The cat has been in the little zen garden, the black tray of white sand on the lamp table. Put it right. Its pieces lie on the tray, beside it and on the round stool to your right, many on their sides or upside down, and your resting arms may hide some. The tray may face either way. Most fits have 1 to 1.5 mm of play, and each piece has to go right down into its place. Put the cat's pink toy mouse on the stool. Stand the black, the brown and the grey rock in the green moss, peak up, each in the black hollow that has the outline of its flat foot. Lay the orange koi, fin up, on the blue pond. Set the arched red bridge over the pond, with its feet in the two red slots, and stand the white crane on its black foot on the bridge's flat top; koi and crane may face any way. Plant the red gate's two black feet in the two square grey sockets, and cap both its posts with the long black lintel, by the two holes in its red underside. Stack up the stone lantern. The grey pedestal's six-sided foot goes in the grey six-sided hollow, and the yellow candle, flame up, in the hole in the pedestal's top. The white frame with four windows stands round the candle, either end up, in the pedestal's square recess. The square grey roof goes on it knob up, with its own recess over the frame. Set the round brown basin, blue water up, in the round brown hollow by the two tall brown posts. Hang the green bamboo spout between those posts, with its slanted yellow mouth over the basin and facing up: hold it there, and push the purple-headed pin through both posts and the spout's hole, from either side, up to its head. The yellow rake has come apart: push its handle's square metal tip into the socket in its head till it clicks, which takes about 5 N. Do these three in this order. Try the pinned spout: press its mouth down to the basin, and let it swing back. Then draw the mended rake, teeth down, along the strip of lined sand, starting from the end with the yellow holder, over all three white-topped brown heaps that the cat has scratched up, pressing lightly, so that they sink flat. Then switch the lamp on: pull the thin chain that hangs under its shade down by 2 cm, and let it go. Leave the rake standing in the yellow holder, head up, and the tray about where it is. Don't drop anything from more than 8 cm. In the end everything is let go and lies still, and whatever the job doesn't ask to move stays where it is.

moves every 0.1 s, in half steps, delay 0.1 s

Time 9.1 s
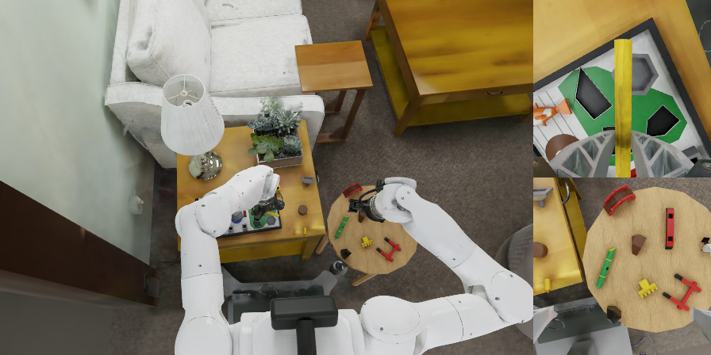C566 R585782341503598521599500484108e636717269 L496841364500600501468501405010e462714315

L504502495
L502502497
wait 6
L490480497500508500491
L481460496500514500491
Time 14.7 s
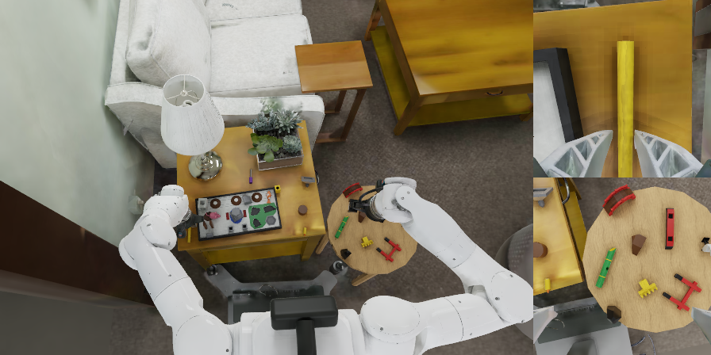C566 R585782341503598521599500484108e636717269 L422855352501600500400501496017e428719301

L510448507502496501500
L523446512504494501500
L564448525507492500506
L593452539510488503506
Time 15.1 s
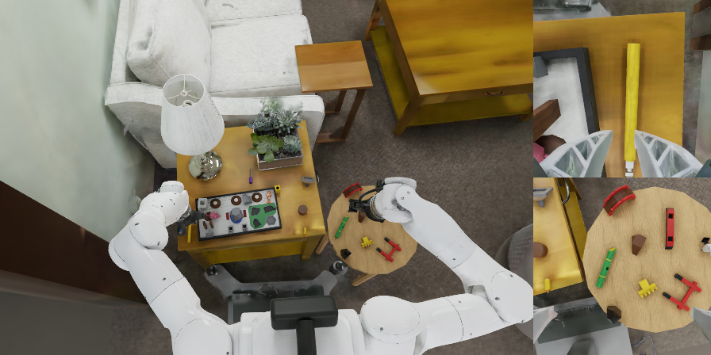C566 R585782341503598521599500484108e636717269 L423847352500600501400500494017e425711300

L620462546513484502511
L626472548516482502508e524494518
L628484545516480502511e531510522
L634494541516478502507
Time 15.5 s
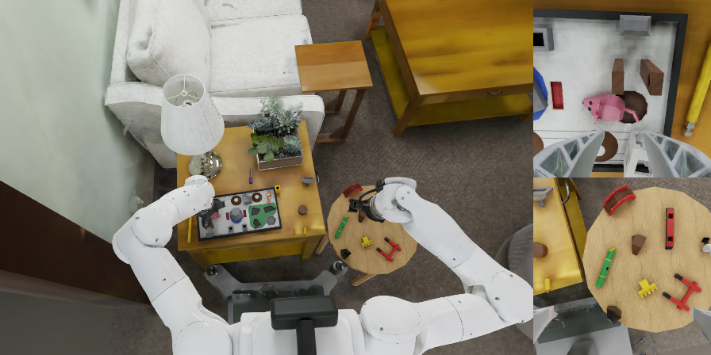C566 R585782341503598521599500484108e636717269 L445839362495599512403498478031e430707303

L633502538515480503510
L630508539513482502507
L611514534510484503511
L595520530510486503508
